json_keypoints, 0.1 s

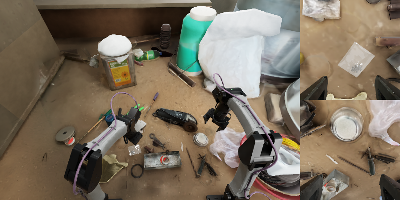R 340 -282 201, -8 8 -99, -71 -70 0, 65. L 320 158 120, 15 -8 -99, -62 -78 -3, 53. Camera -61 72 916, 64 -2 -77, -3 -100 -1
{"right": {"points": [349.2, -292.1, 320.4, 370.1, -252.2, 201.2, 309.1, -312.0, 201.1]}, "left": {"points": [302.0, 168.4, 238.7, 297.0, 129.8, 119.4, 342.7, 186.9, 121.5]}}

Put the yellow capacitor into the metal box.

{"right": {"points": [349.3, -292.1, 320.5, 369.8, -252.5, 201.3, 309.4, -311.7, 201.3]}, "left": {"points": [326.9, 196.9, 246.0, 311.5, 160.6, 126.9, 368.8, 205.9, 128.2]}}
